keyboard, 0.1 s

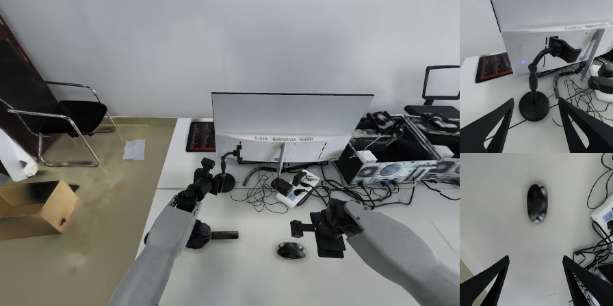R 288 648 272, 6 99 10, 7 -11 99, 82. L -52 644 543, 40 31 86, 91 1 -42, 69. Base. Camera 811, 0 70 72, 100 -1 0

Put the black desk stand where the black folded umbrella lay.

L> r2 s3
